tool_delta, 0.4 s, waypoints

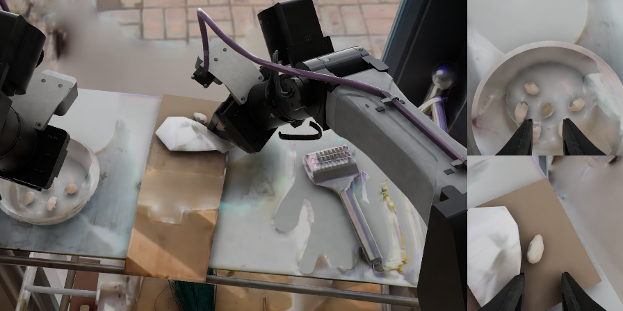R 28 689 527, -53 78 32, 53 1 85, 27. L -188 657 425, 10 94 33, 95 1 -31, 21. Camera 714, 5 82 56, 100 -6 0

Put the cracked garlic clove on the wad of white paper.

R505499503500501499501 L499500501500500499501
